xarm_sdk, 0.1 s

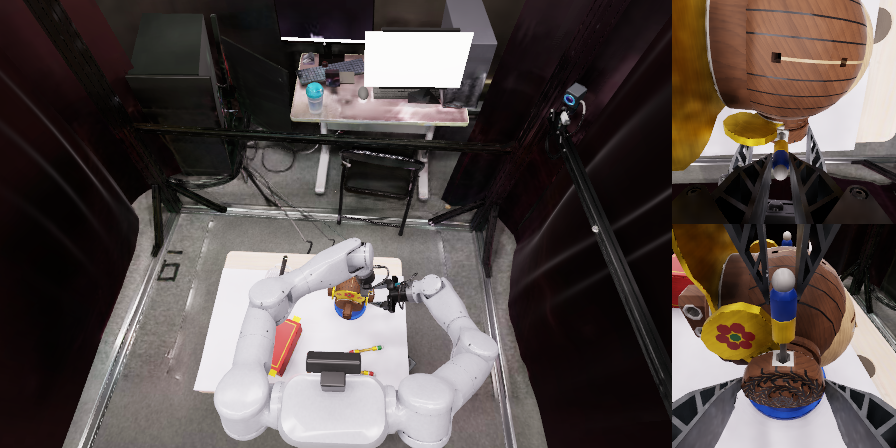R 445 -130 162, 13 82 -55, 99 -16 -1, 58. L 448 -117 231, -4 -24 -97, 100 -7 -3, 12. Camera -105 -16 1518, 54 3 -84, 4 -100 -1
right.set_servo_cartesian([444.7, -129.5, 161.9, -179.1, -56.6, 80.2])
right.set_gripper_position(624)
left.set_servo_cartesian([447.5, -116.9, 230.9, -178.5, 13.9, 86.4])
left.set_gripper_position(130)

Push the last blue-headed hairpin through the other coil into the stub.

right.set_servo_cartesian([445.0, -129.8, 161.7, -179.0, -56.6, 80.1])
right.set_gripper_position(175)
left.set_servo_cartesian([447.8, -118.6, 233.1, -178.5, 13.4, 86.0])
left.set_gripper_position(101)
